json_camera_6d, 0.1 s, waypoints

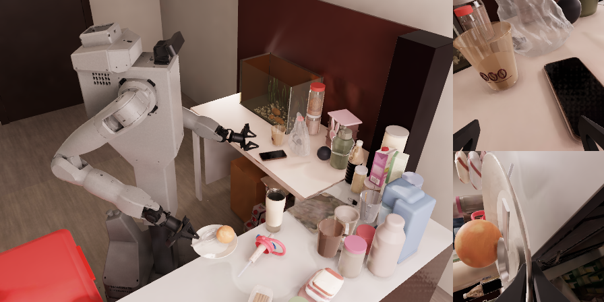R -130 371 1709, 86 51 2, -41 67 61, 5. L 172 -58 2341, 94 16 29, 9 71 -70, 89. Camera 1341, 0 -83 -56
{"right": {"position": [-0.130, 0.371, 1.709], "rotation": [-0.300, 0.537, -0.788, -0.414, 0.671, 0.615], "gripper": 0.005}, "left": {"position": [0.172, -0.058, 2.341], "rotation": [0.315, -0.688, -0.654, 0.091, 0.707, -0.701], "gripper": 0.089}}

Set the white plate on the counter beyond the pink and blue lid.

{"right": {"position": [-0.145, 0.431, 1.647], "rotation": [-0.470, 0.487, -0.736, -0.395, 0.630, 0.669], "gripper": 0.000}, "left": {"position": [0.227, -0.080, 2.399], "rotation": [0.360, -0.823, -0.439, 0.276, 0.543, -0.793], "gripper": 0.090}}
